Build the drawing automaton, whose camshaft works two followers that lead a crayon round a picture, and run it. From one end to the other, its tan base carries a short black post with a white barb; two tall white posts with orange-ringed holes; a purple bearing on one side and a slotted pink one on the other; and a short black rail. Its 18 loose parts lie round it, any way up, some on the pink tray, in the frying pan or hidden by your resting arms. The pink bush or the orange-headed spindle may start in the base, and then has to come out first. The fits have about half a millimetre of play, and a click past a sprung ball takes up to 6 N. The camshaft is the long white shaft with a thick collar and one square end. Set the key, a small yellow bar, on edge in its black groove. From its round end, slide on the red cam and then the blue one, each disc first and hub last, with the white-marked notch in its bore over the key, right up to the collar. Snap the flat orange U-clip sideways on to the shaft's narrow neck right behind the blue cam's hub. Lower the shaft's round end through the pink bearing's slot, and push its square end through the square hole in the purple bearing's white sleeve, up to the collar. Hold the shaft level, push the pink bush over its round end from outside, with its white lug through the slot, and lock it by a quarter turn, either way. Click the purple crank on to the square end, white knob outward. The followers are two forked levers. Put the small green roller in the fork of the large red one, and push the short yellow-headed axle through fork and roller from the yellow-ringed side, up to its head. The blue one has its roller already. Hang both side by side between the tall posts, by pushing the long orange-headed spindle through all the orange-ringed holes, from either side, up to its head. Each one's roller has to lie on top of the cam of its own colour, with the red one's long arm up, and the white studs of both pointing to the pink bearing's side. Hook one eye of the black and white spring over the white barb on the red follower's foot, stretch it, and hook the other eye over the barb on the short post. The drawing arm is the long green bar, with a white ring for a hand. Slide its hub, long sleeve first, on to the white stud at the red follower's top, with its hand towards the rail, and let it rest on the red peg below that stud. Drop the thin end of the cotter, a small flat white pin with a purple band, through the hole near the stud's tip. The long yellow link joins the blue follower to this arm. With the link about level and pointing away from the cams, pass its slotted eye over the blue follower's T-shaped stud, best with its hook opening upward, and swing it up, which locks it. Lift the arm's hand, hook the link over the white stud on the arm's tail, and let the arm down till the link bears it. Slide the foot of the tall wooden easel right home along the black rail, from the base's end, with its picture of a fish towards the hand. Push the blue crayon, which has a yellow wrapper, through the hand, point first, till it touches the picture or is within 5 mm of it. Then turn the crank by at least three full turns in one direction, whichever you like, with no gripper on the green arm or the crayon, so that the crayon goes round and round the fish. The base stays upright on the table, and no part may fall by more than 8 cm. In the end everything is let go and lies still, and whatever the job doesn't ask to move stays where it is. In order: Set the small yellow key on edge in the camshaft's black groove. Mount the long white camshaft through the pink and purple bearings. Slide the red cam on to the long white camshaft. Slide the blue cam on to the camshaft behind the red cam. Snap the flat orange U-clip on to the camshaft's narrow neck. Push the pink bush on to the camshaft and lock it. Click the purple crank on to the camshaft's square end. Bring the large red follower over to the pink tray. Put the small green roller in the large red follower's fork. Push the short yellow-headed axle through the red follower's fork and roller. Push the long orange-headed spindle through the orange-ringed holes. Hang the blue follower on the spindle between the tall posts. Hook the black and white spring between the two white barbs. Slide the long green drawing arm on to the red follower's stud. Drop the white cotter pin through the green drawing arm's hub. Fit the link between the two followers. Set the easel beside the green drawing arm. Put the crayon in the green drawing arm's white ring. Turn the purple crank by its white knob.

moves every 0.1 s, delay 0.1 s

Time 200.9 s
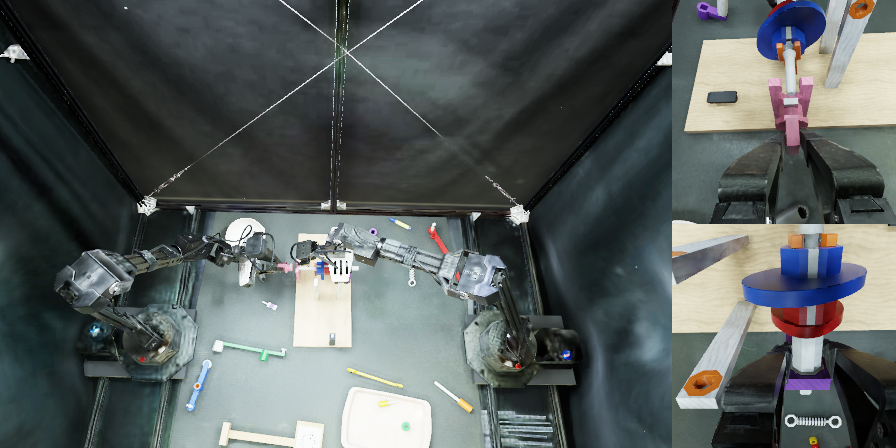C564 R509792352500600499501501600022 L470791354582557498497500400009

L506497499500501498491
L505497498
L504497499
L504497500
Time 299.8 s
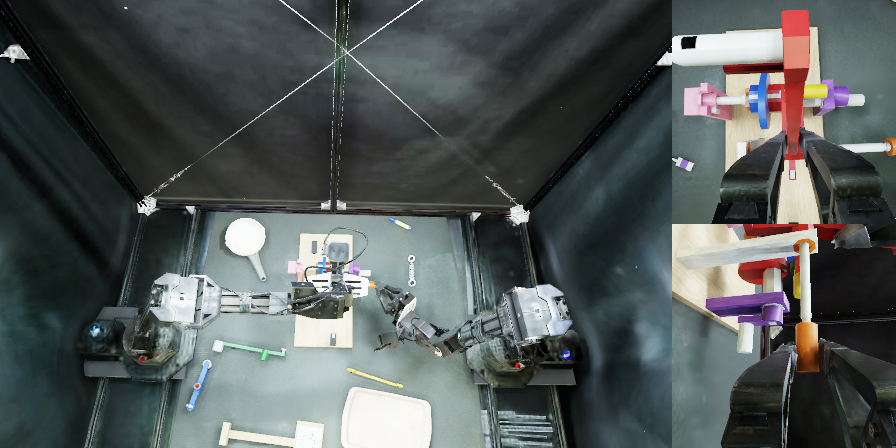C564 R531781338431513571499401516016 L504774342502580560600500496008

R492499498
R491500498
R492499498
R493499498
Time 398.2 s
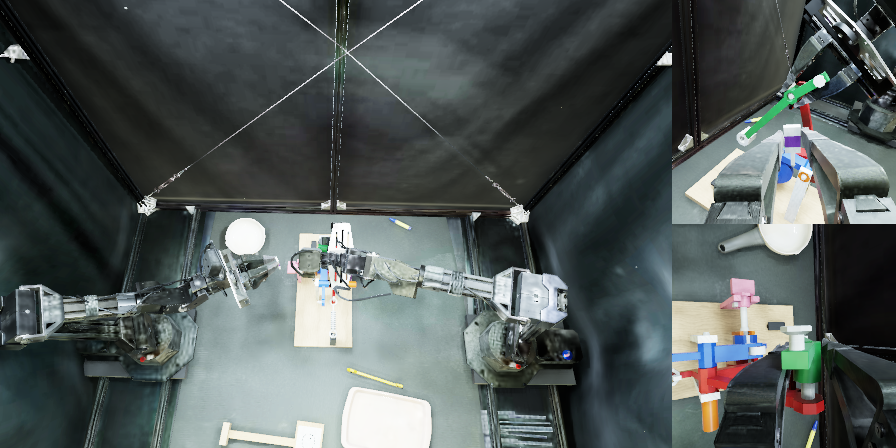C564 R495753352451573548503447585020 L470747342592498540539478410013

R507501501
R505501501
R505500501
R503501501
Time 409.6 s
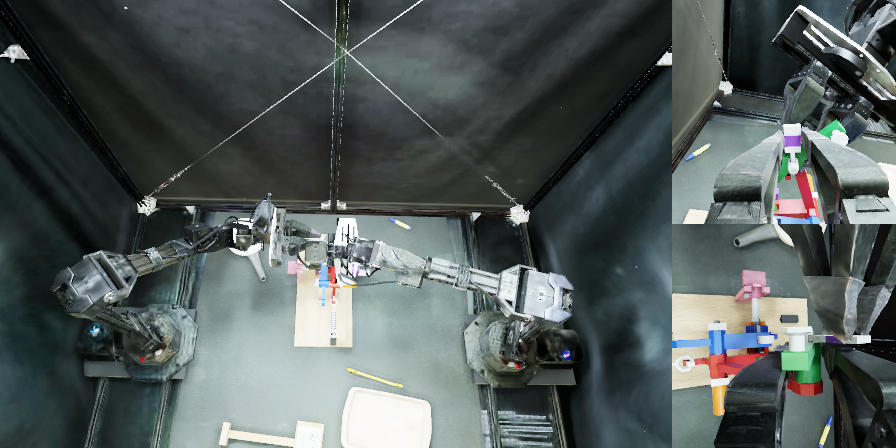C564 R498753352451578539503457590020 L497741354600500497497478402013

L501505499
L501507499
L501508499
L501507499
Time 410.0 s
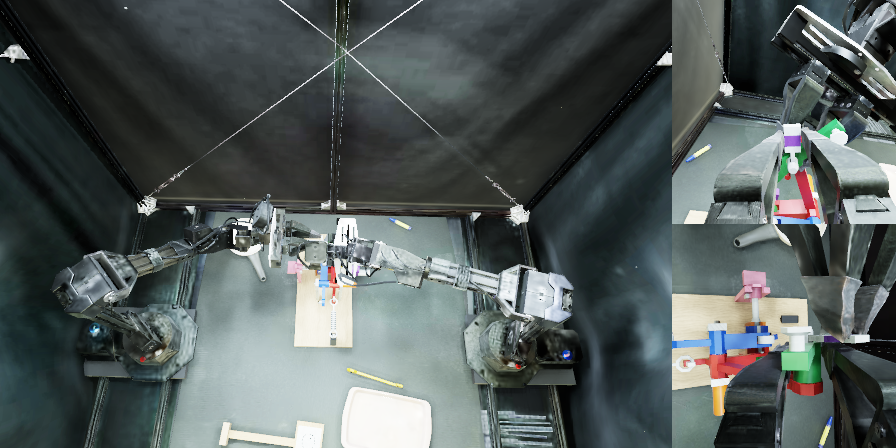C564 R498753351451578539503457590020 L497741353600499497497479402013

L501508499
L501507499
L501506499
L501507500
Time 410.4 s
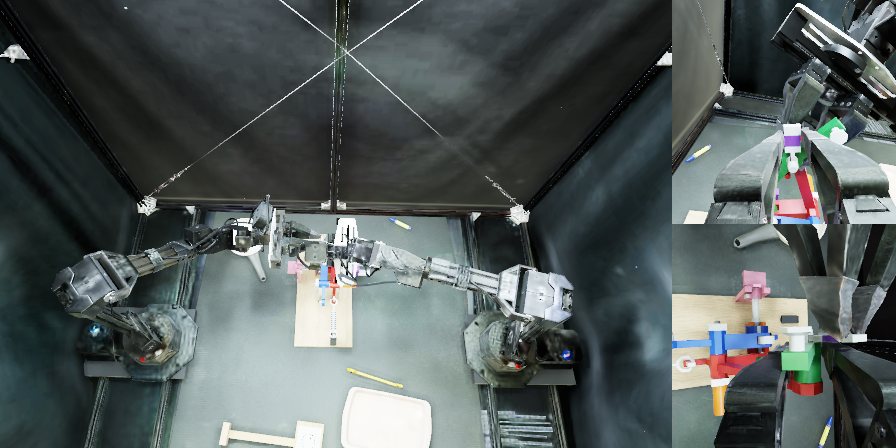C564 R497753351451578539502457590020 L497742353600498497497479402013

L501506499
L501504500
L501502500
hold
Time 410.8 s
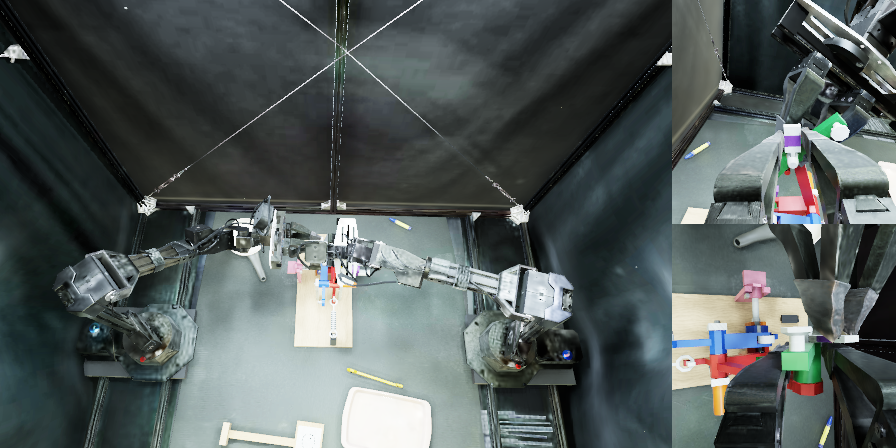C564 R498753351451578539502457590020 L497743353600499497497479402013

hold
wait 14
L500500500500500500514
R500500499 L500500500500500500507
R500501500500500500516 L491499501
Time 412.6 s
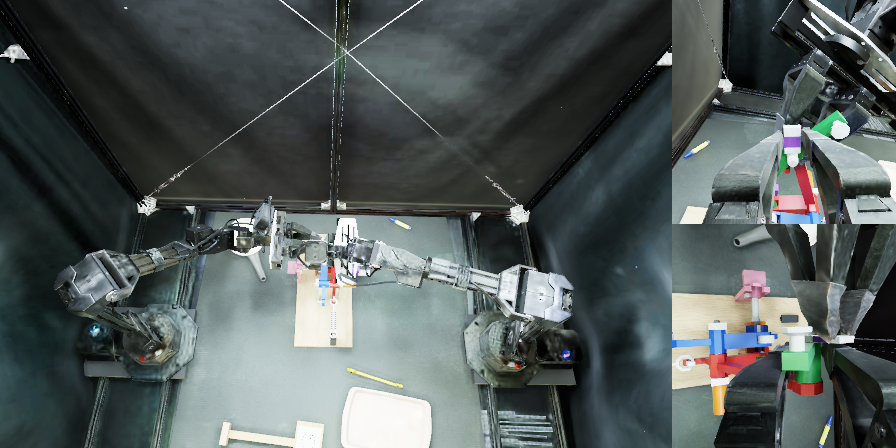C564 R498753352451578539503457590020 L497744353600500497497478402018

R501500500500500500516 L482500502
R504494495500500500513 L473499496503499499500
R508486491 L468496493507498498500
R514475485 L471492473518498497508
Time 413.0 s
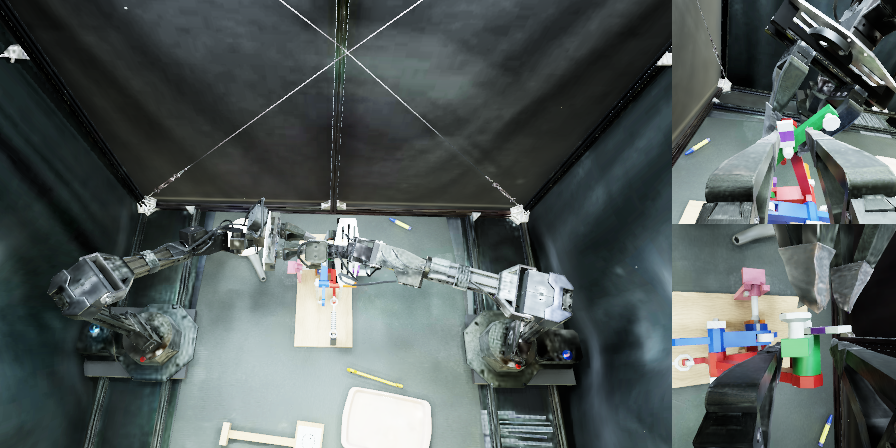C564 R499753352452579539503457590034 L492743351600499496496481402020

R517467482 L475490460526497495508
R517473473498499501500 L476491445533497495505
R516481467496500501500 L476498437535497496500
R510502454493501501490 L477506441535497498500
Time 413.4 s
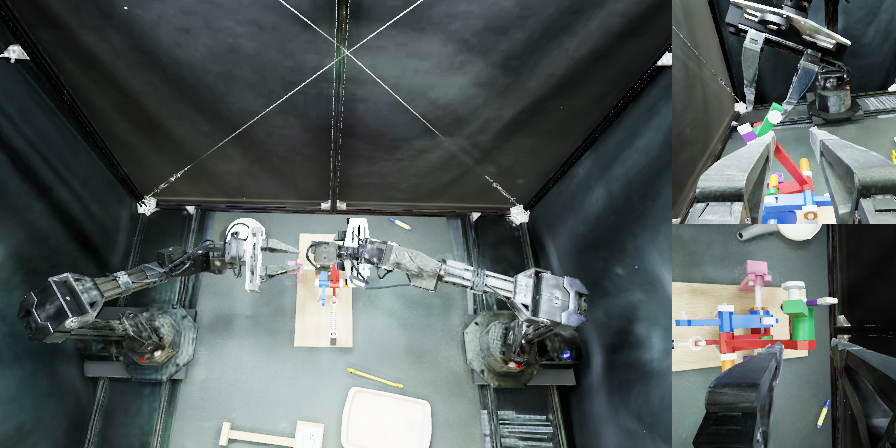C564 R504745347452579539503458590034 L484739337600494498499517402027

R505521447490502500490 L479513447534497500500
R503537440488502499493 L488521456531497502500
R504544438487503499500 L496524460530498504500
R509548437487503498500 L508527464529499505500
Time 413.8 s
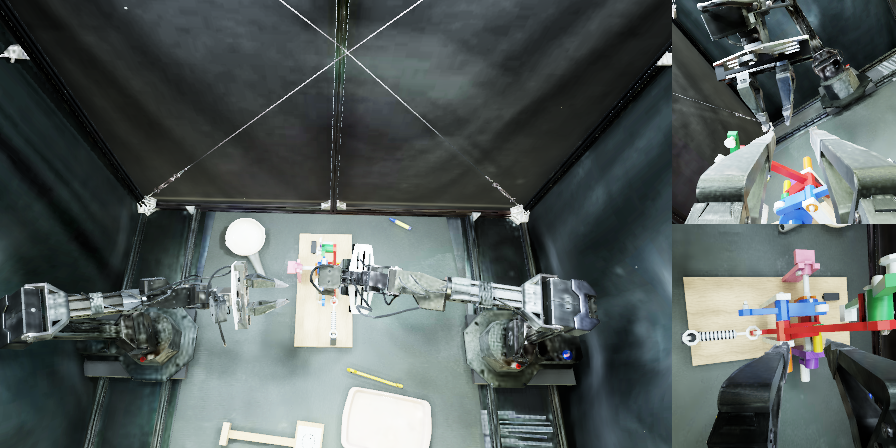C564 R506753330454583531507469595024 L478741318600493497502561421027

R513548437488503497500 L517530466528499506500
R519548439488504496500 L525537465529499509500
R524548440489505496500 L531542463530499511500
R530548443489506495500 L531547459533500512500
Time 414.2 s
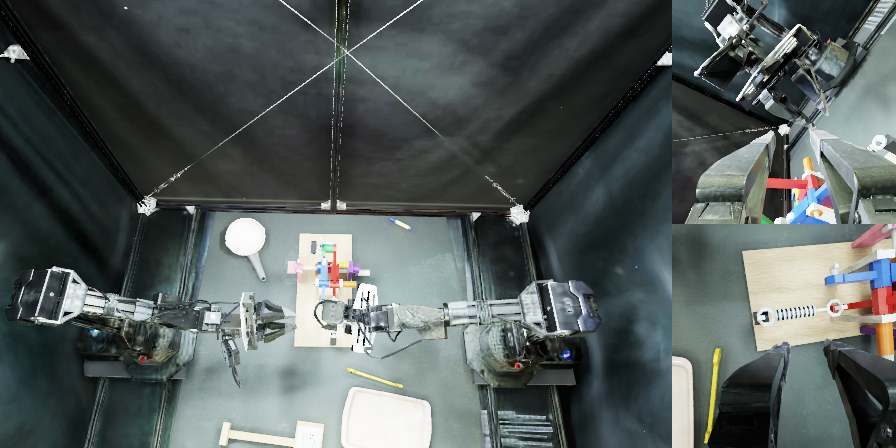C564 R511771309459589520513484598024 L484751304600502495496588453027

R534548445490506494500 L527552455535500513500
R539546448491506494500 L519557453537502514500
R544546450492506493500 L512560451538503514500
R550545455493506492500 L506540470523502509500
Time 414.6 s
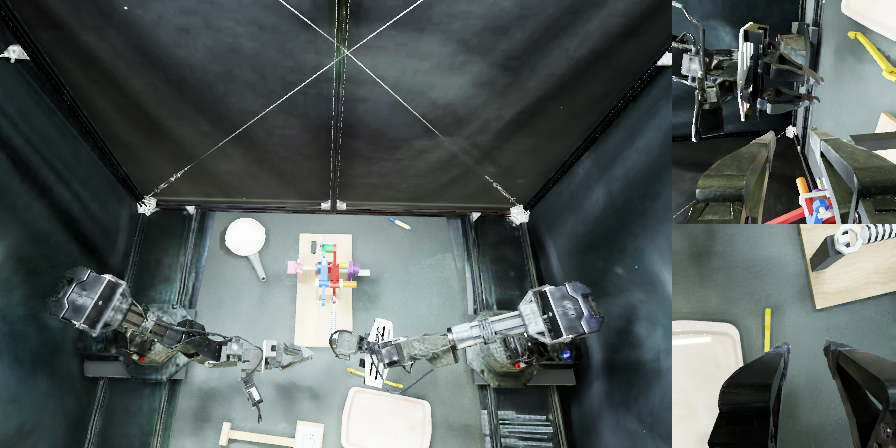C564 R523788291467594513523495597024 L492770287598520497480598501027

R554544459493507492500 L502517488508500504500
R536528474496504495500 L502502502
R518513488 L501501503
R505503497 L501500502
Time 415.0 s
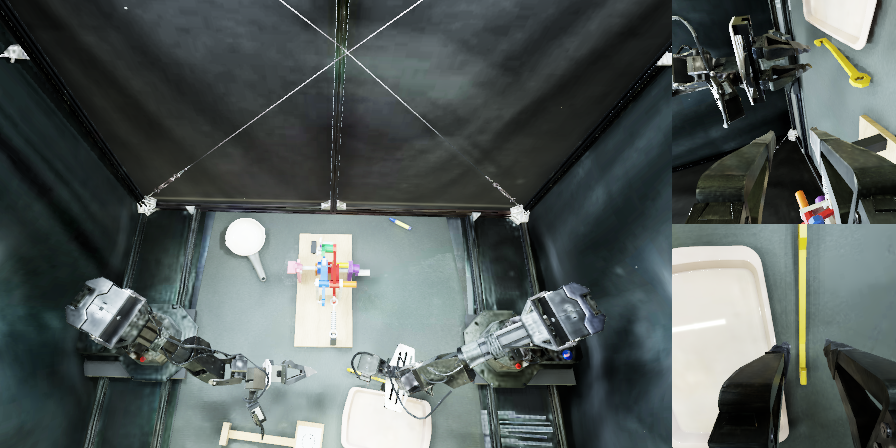C564 R537800279475596508529500596024 L493777282597526499475596515027

R503501499
R503501499
R502501499
L501500502
L501500502
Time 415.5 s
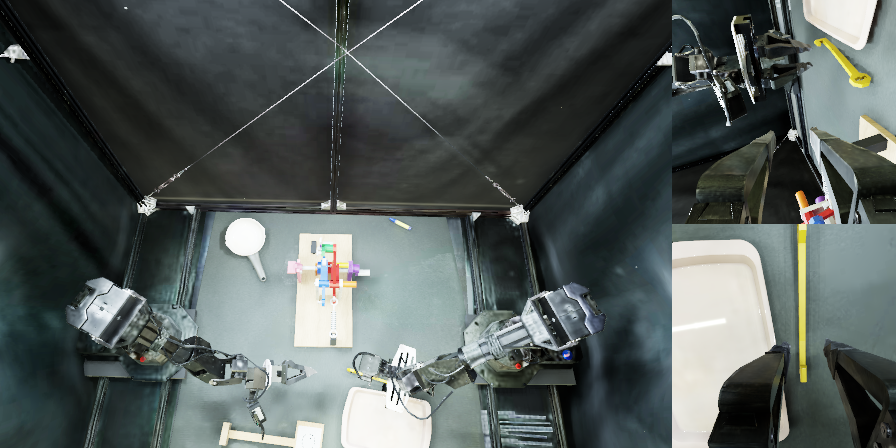C564 R538801279475597508530500595024 L493777282597526499475596515027

hold
hold
hold
hold
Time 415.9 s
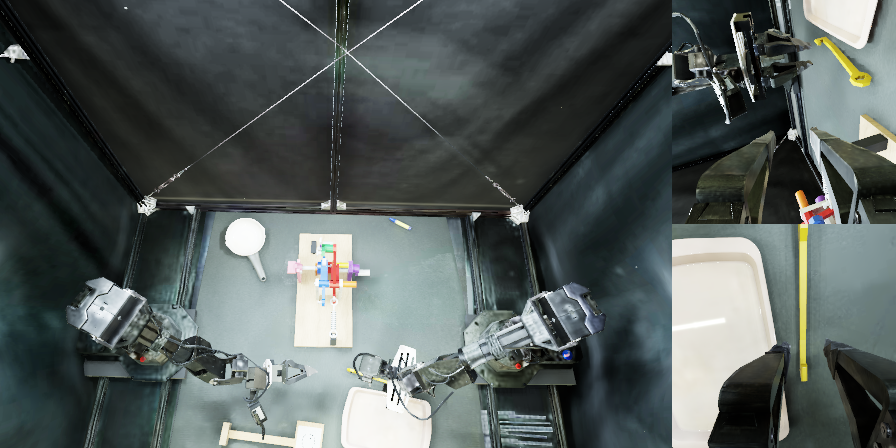C564 R538801279475597508529500596024 L493777282597526499475596515027

hold
R497513501501500499500
R494527503503500499500
R493532503
R494530504
R496522503
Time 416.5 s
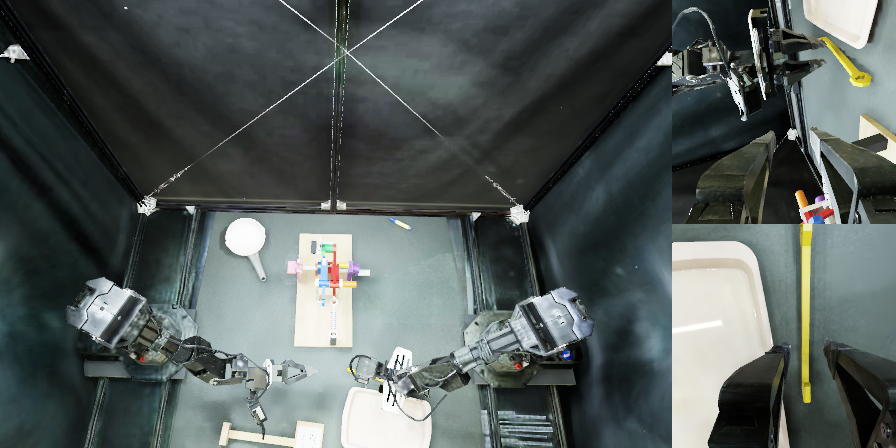C564 R536808279475596510529498596024 L493777282597526499475596515027

R497516504
R499510504
R500506504
R501504504
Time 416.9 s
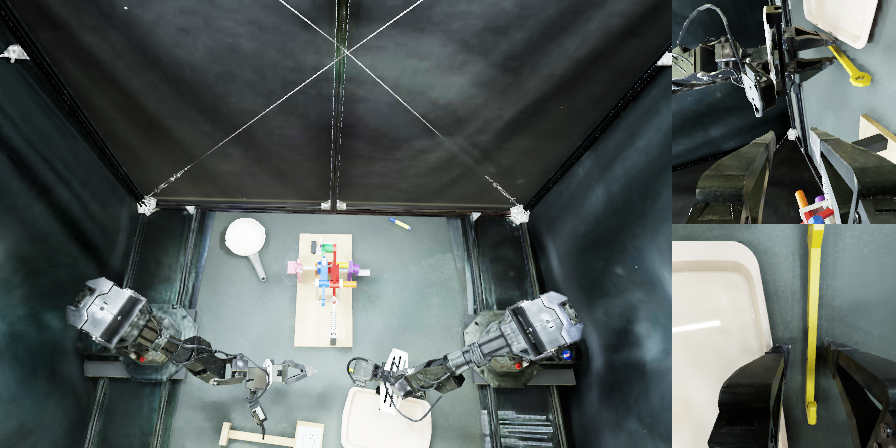C564 R535812279475596510528498596024 L493777282597526499475596515027

R501504503
R501504503
R501504503
R500503503
R501502502
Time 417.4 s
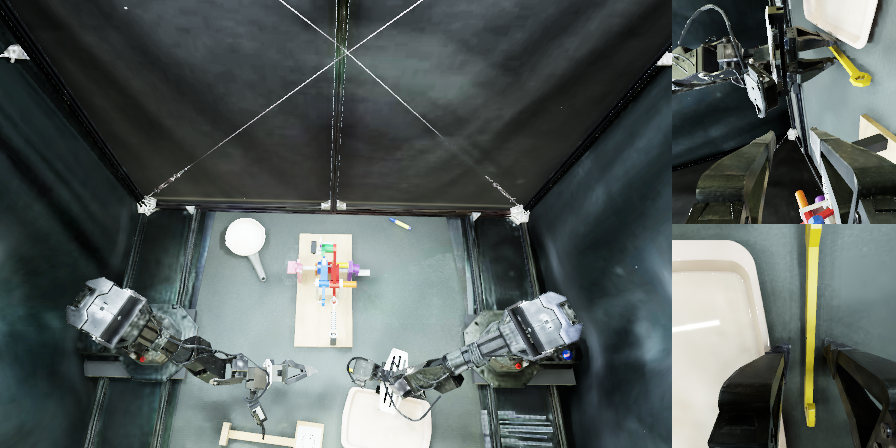C564 R535812279475596510529497596024 L493777282597526499475596515027

hold
hold
hold
R500500500500500500476
R500500500500500500476
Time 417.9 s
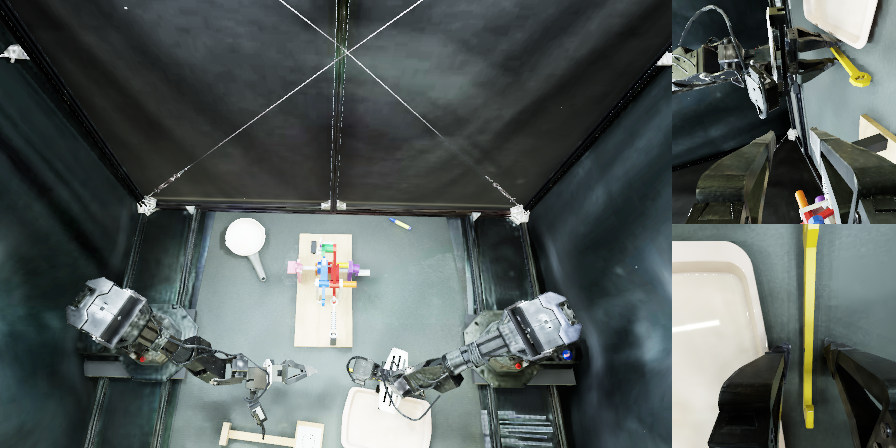C564 R535813279476596510529497596018 L493777282597526499475596515027

R500488499500500500488
R500476499
R499466499
R494460496498500503500
